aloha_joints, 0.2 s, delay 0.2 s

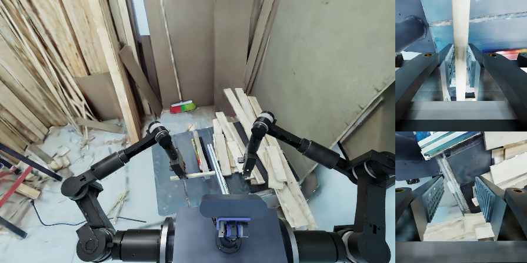R joints 12 68 -79 100 96 -23, 387 -147 246, 0 1 -100, 99 -15 0, 40. L joints -10 50 -95 77 -87 27, 380 167 220, 3 -17 -98, 99 14 0, 14. Camera -127 66 1237, 62 3 -78, 1 -100 -3
[-0.181, 0.865, -1.654, 1.346, -1.517, 0.468, 0.17, 0.212, 1.184, -1.387, 1.753, 1.678, -0.409, 0.47]

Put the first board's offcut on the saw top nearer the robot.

[-0.085, 0.572, -1.706, 1.411, -1.489, 0.628, 0.00, 0.174, 0.961, -1.464, 1.703, 1.679, -0.145, 0.67]
